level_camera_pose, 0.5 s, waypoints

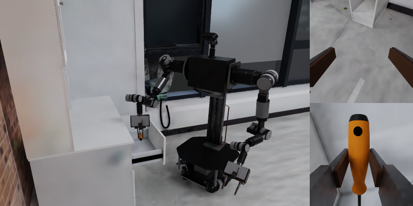R -109 845 1574, 2 98 -18, -99 0 -13, 25. L 451 984 1151, -48 66 -58, -77 0 64, 74. Base. Head -28 39. Camera 754, 0 34 94, 100 0 0
R473711644502598482401500487025 L613746538452566442423500564074 B500500500 E500500

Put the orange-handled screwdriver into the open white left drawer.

R473732644501598482401500489000
